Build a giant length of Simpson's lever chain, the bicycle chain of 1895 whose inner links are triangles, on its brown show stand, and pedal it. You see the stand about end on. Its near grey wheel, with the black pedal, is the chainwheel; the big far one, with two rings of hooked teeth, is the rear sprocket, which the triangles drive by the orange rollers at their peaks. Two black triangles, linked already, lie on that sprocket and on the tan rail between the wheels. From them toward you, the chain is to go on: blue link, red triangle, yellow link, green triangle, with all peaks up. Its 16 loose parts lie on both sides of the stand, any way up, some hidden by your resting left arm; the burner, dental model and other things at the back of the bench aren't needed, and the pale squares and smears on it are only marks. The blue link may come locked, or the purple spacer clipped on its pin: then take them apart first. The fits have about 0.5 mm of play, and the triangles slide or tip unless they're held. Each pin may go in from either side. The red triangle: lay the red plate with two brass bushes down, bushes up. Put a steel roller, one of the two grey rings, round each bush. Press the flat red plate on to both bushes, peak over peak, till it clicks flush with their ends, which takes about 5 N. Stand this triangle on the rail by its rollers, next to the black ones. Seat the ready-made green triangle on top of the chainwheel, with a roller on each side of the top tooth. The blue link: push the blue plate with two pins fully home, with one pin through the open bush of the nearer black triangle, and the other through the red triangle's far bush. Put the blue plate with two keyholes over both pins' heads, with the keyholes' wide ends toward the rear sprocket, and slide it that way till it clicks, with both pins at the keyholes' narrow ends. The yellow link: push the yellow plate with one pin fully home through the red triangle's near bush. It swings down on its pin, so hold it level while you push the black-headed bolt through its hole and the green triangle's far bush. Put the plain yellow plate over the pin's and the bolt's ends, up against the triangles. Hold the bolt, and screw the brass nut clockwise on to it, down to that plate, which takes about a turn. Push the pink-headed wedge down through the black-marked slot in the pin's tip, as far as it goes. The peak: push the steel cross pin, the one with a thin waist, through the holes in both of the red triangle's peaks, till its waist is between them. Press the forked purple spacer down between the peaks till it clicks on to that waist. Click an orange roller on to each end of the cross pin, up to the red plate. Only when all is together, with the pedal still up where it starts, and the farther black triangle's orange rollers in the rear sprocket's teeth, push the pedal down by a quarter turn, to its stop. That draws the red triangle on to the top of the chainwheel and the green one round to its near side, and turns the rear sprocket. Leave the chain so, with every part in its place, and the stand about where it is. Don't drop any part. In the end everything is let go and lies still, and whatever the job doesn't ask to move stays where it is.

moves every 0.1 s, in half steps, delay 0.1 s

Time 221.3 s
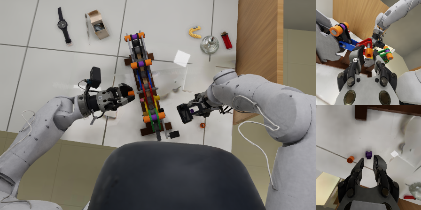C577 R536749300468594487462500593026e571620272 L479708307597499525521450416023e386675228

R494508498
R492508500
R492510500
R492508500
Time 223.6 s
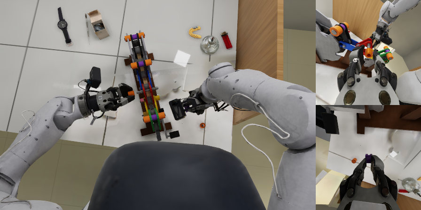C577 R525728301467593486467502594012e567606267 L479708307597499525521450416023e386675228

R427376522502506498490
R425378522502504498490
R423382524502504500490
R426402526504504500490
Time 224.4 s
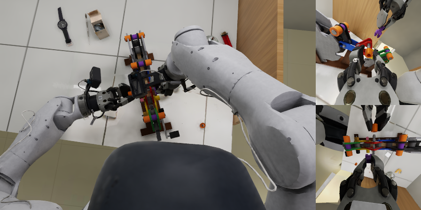C577 R496694309466593489475502597012e551590259 L479708307597499525521450416023e386675228

R459506510e507530522
R478500505
R492500504
R500500502
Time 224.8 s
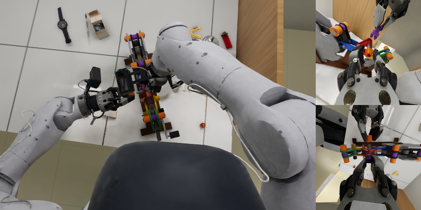C577 R490695310466594489474502597012e549594262 L479708307597499525521450416023e386675228

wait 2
R500506500500502500490
R502512500
R502514498
R502512498e525518515
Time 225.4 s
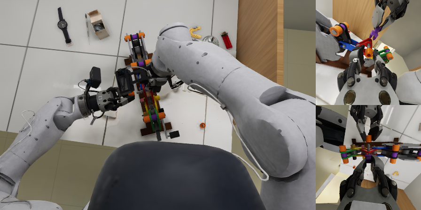C577 R490696311466594490475502597012e550595262 L479708307597499525521450416023e386675228

R502512500e529522516
R498510498
R498512500
R500506500
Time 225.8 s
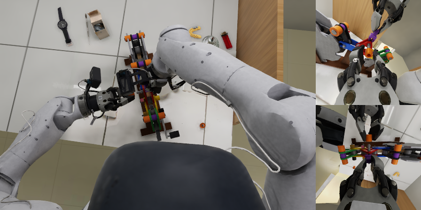C577 R491698310466594489475502597012e554597264 L479708307597499525521450416023e386675228

Re510508505
Re510508505
hold
hold
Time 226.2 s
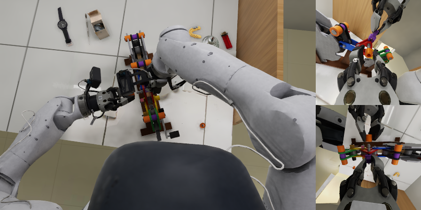C577 R490699310466593489475502597012e554598265 L479708307597499525521450416023e386675228

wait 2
R500506500
R500510500498500498490
R500514500
R498514500e511518511
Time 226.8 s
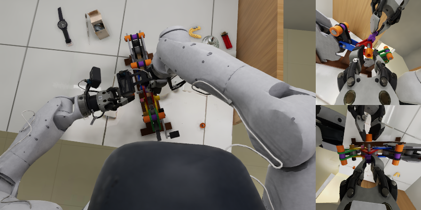C577 R491700311467594489475503597012e555600265 L479708307597499525521450416023e386675228

R500514500e517520511
R498510500
R498510500
R500512500
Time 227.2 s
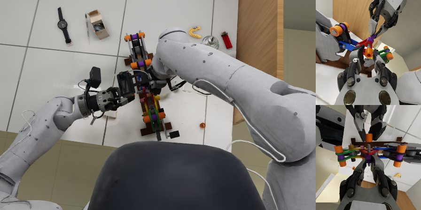C577 R491703310467594489475503597012e556602267 L479708307597499525521450416023e386675228

R500508500
hold
hold
hold
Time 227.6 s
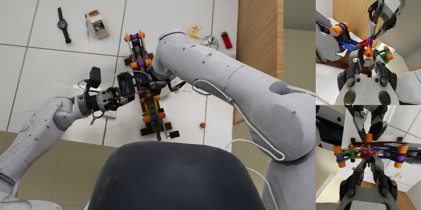C577 R491704310467594489475503597012e556603267 L479708307597499525521450416023e386675228

L506500502500502500490
L512500505
L512498503500502498490
L510500503
L510502503
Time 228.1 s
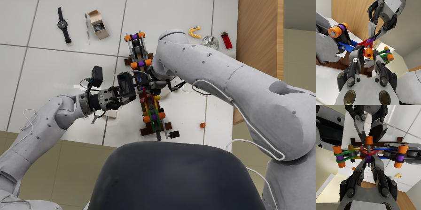C577 R491704310467594489475503597012e556603267 L481708308597499524520450416023e387676229

L512500503e497492514
L512500503e495490516
L506500500
hold
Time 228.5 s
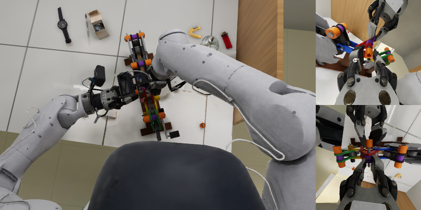C577 R491704310467594489475503597012e556603267 L483708308597499524520450416023e387675231

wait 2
L504500500
L508500502
L512498503
L514498503
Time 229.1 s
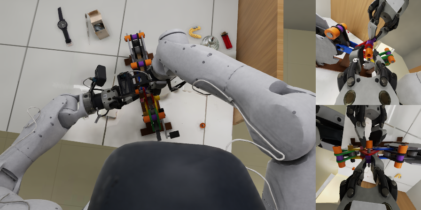C577 R491704310467594489475503597012e556603267 L484708309597499524520450416023e387675232

L514498503
L514498503e499494516
L514498503e499492518
L512500503
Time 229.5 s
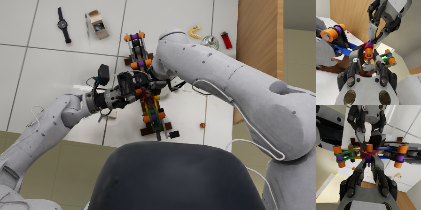C577 R491704310467594489475503597012e556603267 L487708309597499524520450416023e387675233

L508500500
hold
hold
hold
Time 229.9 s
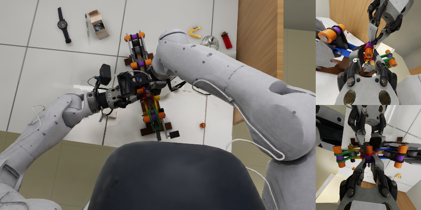C577 R491704310467594489475503597012e556603267 L487708309597499524520450416023e388675234

R500500500500500500514
R500500500500500500510
R500500500500500500507
hold
hold
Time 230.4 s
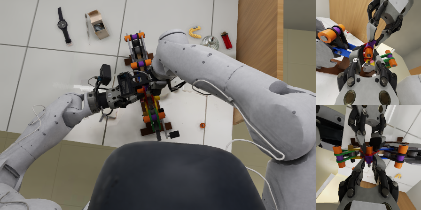C577 R491704310467594489475503597021e556602267 L487708309597499524520450416023e388675234

hold
R506482502
R512466505
R512460509
R510464507
R506478504
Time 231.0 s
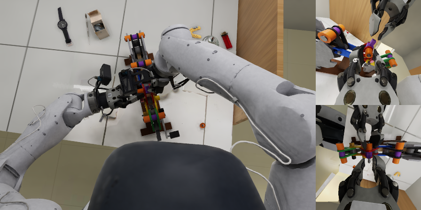C577 R493698311467594488475503597021e558600266 L487708309597499524520450416023e388675234

R502490502e510502501
Re508506502
hold
hold
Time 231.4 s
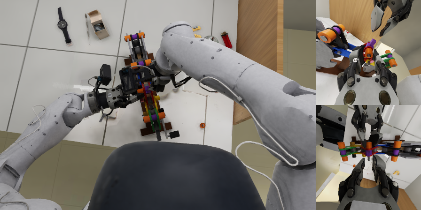C577 R493697311467594489475503597021e559600266 L487708309597499524520450416023e388675234

hold
R512502499502496496516
R524504495507490490516
R541514486513484485510
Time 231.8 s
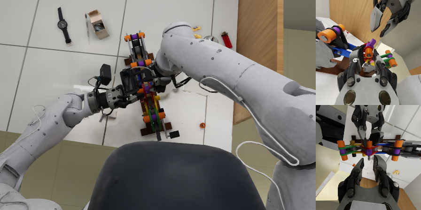C577 R496698311471595489472502596035e560599265 L487708309597499524520450416023e388675234

R553522481517480481500
R566546464517478477500
R577564452519476475500
R584580437520472471500
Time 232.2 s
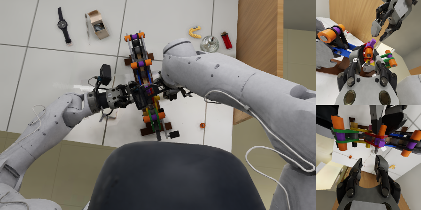C577 R508707306488599501457494590036e562596263 L487708309597499524520450416023e388675234

R584582435520472471500
R584586433520472471500
R586588433520472471500
R586592431520472469500
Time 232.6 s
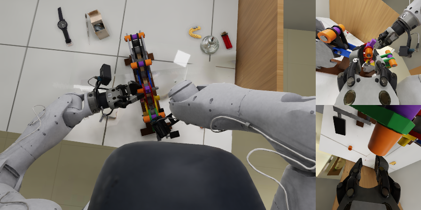C577 R525724295506598518438489578036e560597264 L487708309597499524520450416023e388675234

R584592431520472467500
R574588434518470465500
R563582441518470467500
R540566458518472471500e462596528
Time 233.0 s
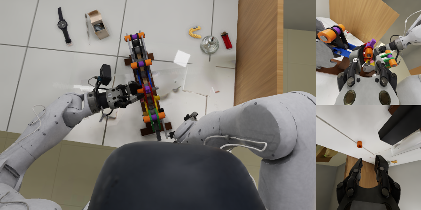C577 R540740285522590537422493563036e551608268 L487708309597499524520450416023e388675234

R528554469516474473500e481596523
R511538479509484484500
R505524486505490488500
R500510498504494494500e508526506
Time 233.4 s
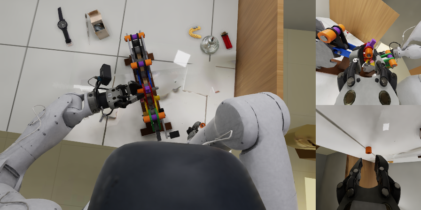C577 R544747281529583548414500551036e546621271 L487708309597499524520450416023e388675234

R498506500e520516505
hold
hold
hold
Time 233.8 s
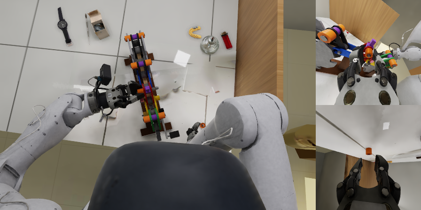C577 R544748281529582549414500550036e547624272 L487708309597499524520450416023e388675234

hold
R504510508
R507522512
R508516508e538526508
R508516506e546526509
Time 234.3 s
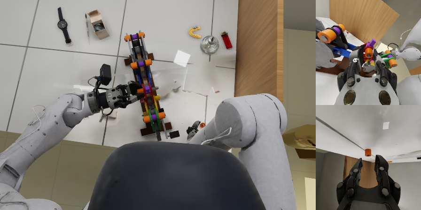C577 R544750283528582550413501549036e548626272 L487708309597499524520450416023e388675234

R508518506
R508518508
R506514506
R506512504e524518501
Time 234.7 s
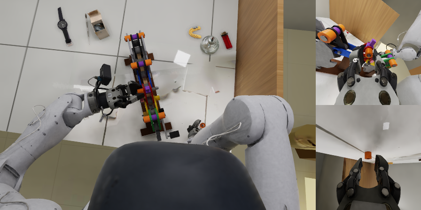C577 R545753285528582549414500550036e554630273 L487708309597499524520450416023e388675234

R506512504e528518502
R506512504
R504508504
R502506502
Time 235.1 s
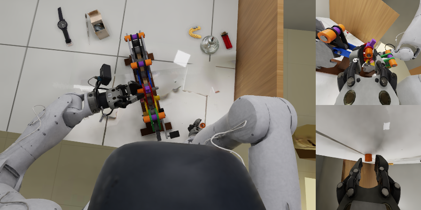C577 R546755286528582549414500550036e556632273 L487708309597499524520450416023e388675234

R504506502
R502504502e512508501
Re512506501
R500502498500502500464
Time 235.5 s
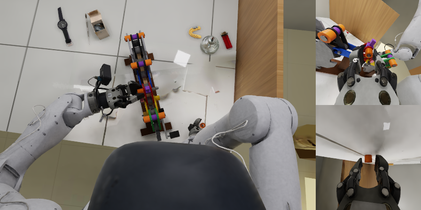C577 R547756286529582549413500550036e557633274 L487708309597499524520450416023e388675234

R500500500500502500464
R500500498500502500477
R502500498500500500480
R500500500500500500480
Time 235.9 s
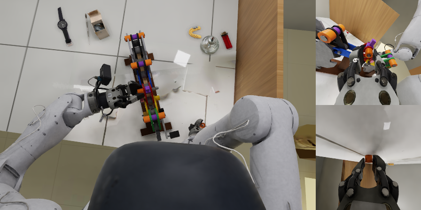C577 R546756286529582549414500551021e558632273 L487708309597499524520450416023e388675234

R500500500500500500480
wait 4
R500484498498500502490
R500466498
R496452506496504506490
R491448510493506510490
R479448521487512521490
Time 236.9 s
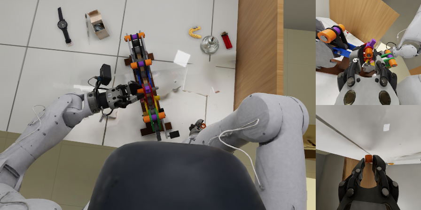C577 R545749285526586545415499552021e563625273 L487708309597499524520450416023e388675234

R468452528478516531490
R460446544476520539490
R455442550474524543490
R453440553473526545490
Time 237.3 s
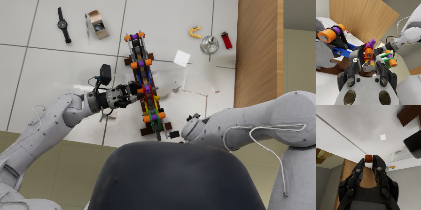C577 R537740289507597522423491564021e574614269 L487708309597499524520450416023e388675234

R451440555473526545490
R451442553471524544490
R451444553472524542490
R453446551472524542490
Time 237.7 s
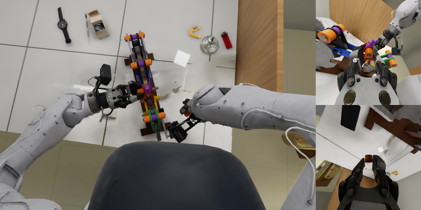C577 R526729297477597501439485578021e585612265 L487708309597499524520450416023e388675234

R451450547469524544490
R451450547467524544490
R451452547470524542490e493532512
R451454545470524542490e483532515
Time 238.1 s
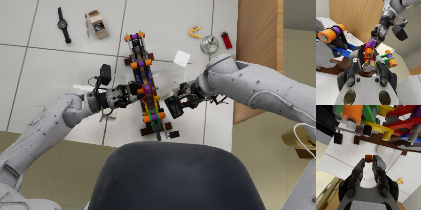C577 R515718305446583485458489590021e588618266 L487708309597499524520450416023e388675234

R454456541470522540490
R460464536474518535490
R464470530478516529490
R475482521485510519490e475516511
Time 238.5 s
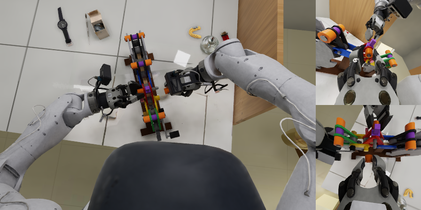C577 R506709312424562480473498596021e585624268 L487708309597499524520450416023e388675234

R483490513491506512490e475502511
R496500506
hold
hold
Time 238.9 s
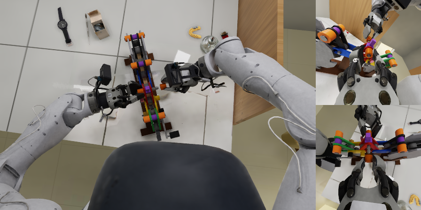C577 R504708314421557479475501597021e583625269 L487708309597499524520450416023e388675234

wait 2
R494500500
R490500497500498502490
R490500497
R490502497e480490505
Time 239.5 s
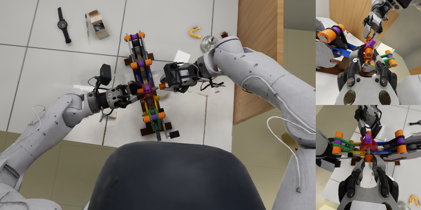C577 R503707314420557479475500597021e582625269 L487708309597499524520450416023e388675234

R490502497e476486507
R492502498
R490500497
R492500498
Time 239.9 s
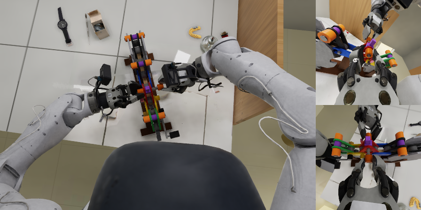C577 R501708313420557479474501597021e579624270 L487708309597499524520450416023e388675234

hold
hold
hold
R496500500
R492500498
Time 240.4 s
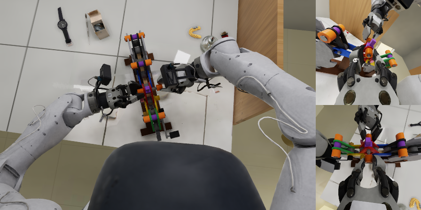C577 R501708313420557479474501597021e579624270 L487708309597499524520450416023e388675234

R488500497
R488498497
R488498497e478486505
R488498497e474484505
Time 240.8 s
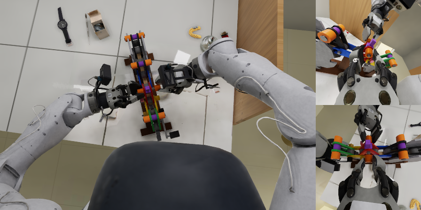C577 R499708313420556479475501597021e577623271 L487708309597499524520450416023e388675234

R488500495
R486500495
R492500498
hold
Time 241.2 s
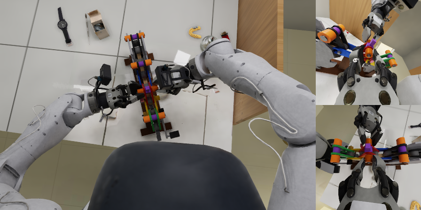C577 R497708312420557479474501597021e574621271 L487708309597499524520450416023e388675234

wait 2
R498500500500500500514 L500500500500500500514
R498500500500500500512 L500500500500500500512
R500500500500500500510 L500500500500500500510
hold
